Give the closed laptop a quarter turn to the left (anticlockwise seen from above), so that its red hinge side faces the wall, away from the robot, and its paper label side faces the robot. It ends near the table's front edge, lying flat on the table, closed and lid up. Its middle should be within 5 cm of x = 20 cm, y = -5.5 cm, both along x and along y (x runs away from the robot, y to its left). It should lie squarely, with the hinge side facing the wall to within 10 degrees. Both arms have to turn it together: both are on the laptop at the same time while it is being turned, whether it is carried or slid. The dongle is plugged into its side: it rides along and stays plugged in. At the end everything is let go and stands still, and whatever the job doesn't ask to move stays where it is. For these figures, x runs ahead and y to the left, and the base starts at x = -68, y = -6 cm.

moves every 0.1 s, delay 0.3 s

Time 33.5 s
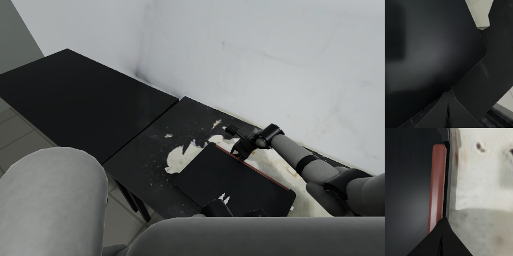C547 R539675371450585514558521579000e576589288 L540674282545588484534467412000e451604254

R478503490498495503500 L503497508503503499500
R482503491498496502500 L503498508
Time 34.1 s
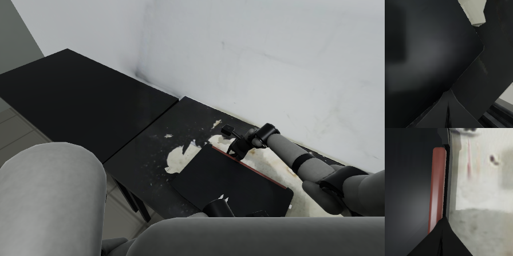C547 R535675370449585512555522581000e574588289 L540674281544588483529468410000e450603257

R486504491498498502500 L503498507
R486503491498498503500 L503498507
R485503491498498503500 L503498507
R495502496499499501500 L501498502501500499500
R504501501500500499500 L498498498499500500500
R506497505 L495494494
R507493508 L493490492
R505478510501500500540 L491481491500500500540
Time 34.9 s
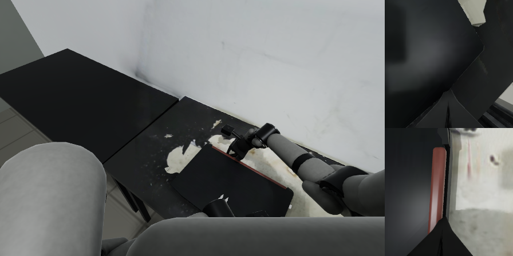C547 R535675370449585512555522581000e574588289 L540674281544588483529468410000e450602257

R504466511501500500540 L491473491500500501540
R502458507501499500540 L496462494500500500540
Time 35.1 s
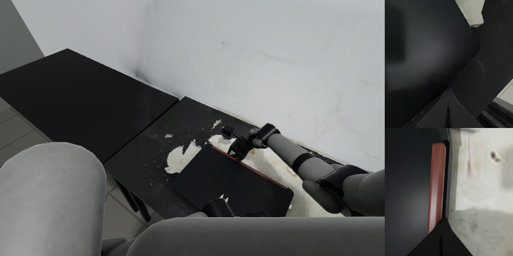C547 R536676370449585510555523581000e574588290 L540672281545588483528468410000e449602256

R506458503500500499540 L497458497500500500540
R504463500500499499540 L498462498500500500540
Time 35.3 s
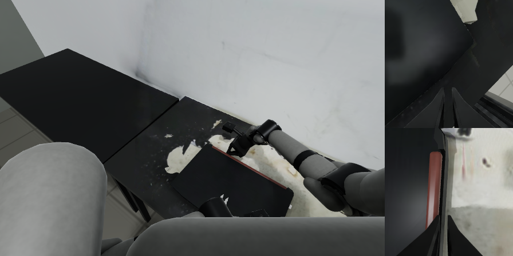C547 R535670373448585511554522581019e576587290 L538668280544588483528468410019e447601256

R503468500500499499533 L498468499500500501534
R502483498500500499517 L498483500501500501518
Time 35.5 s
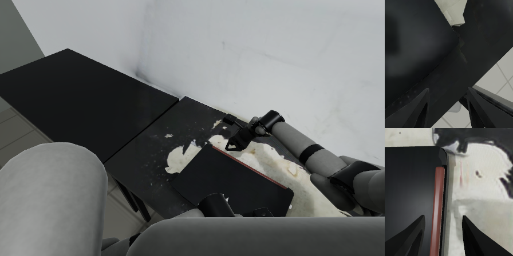C547 R536662374448585512554522581049e579585290 L538660279545588483528468410049e446601255

R501496498500500499506 L501493501501500499506
R500502497
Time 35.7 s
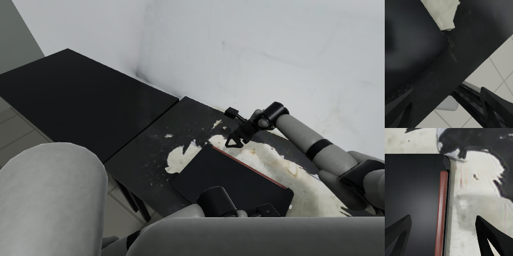C547 R536654374449585512554522581078e582583289 L537652278544588482529467410078e446601255

R500503497
R500502498
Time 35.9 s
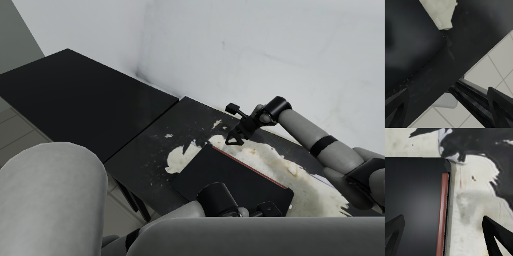C547 R536650375449585512554521581088e584582289 L537649278544588482529468410089e446601255

R500502498
R500502498
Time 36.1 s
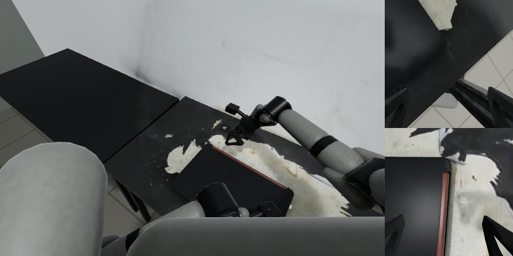C547 R536650375449585512554521581088e584582289 L537649278544588482529468410089e446601255

hold
hold
hold
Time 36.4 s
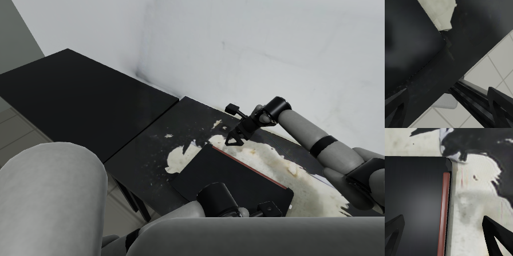C547 R536651374449585511554521581088e584582289 L537649278545588482528467410089e446601255

hold
hold
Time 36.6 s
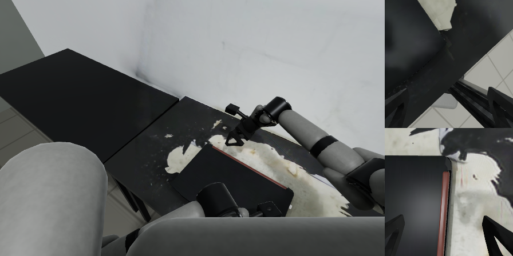C547 R537651374449585511554521581088e584582289 L537649278544588482528467410089e446601255

hold
hold
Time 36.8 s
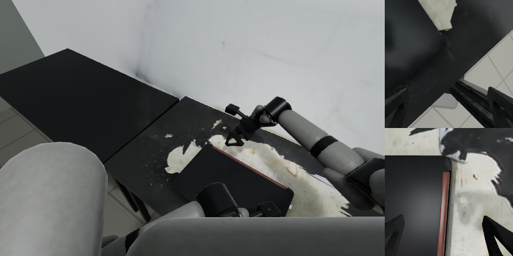C547 R537651374449585511554521581088e584582289 L537649278544588482528468410089e446601255

hold
hold
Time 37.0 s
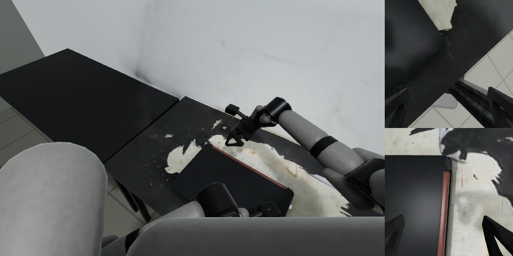C547 R536651374449585511554521581088e584582289 L537649278544588482528468410089e446601255

hold
hold
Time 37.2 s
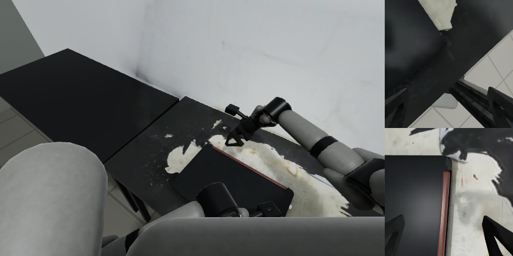C547 R536651374449585511554521581088e584582289 L537649278544588482528468410089e446601255

hold
hold
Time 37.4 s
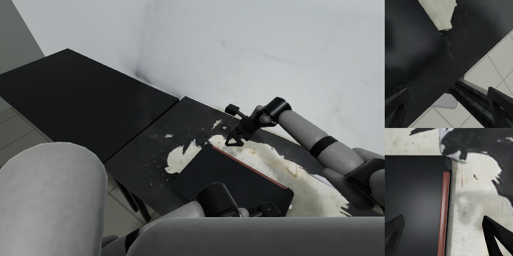C547 R536651374449585511554521581088e584582289 L537649278544588482528468410089e446601255

hold
hold
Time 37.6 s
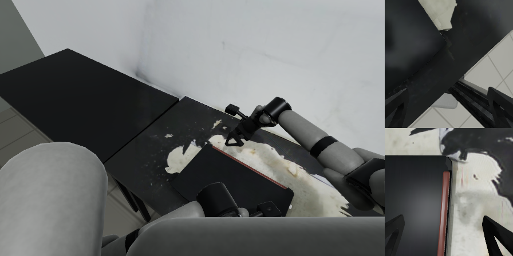C547 R536651374449585511554521581088e584582289 L537649278544588482528468410089e446601255

done
